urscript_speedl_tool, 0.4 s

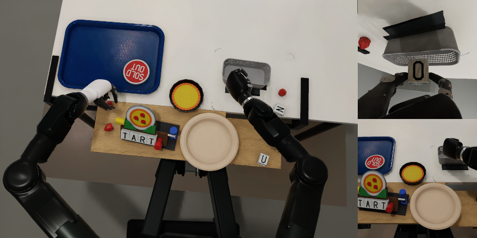R 232 1125 407, 43 65 63, -87 10 49, 32, tips 0 98 183, 1 145 181, -8 100 123, -30 101 120, -51 110 120. L -233 1097 296, 46 83 -32, 17 27 95, 20, tips 12 112 183, 12 147 184, 14 106 127, 37 110 123, 59 116 121. Camera 1233, 0 98 22, 100 0 0

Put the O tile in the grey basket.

speedl(in_tool([0.000, 0.023, 0.042, 0.00, -0.10, -0.05]), a=5) # right
rq_move(193) # right
set_thumb([0.000, 0.000, 0.000]) # right
set_index([0.000, 0.000, 0.000]) # right
set_middle([0.000, 0.000, 0.000]) # right
set_ring([0.000, 0.000, 0.000]) # right
set_little([0.000, 0.000, 0.000]) # right
speedl(in_tool([0.000, 0.000, 0.000, 0.00, 0.00, 0.00]), a=5) # left
rq_move(168) # left
set_thumb([0.000, 0.000, 0.000]) # left
set_index([0.000, 0.000, 0.000]) # left
set_middle([0.000, 0.000, 0.000]) # left
set_ring([0.000, 0.000, 0.000]) # left
set_little([0.000, 0.000, 0.000]) # left
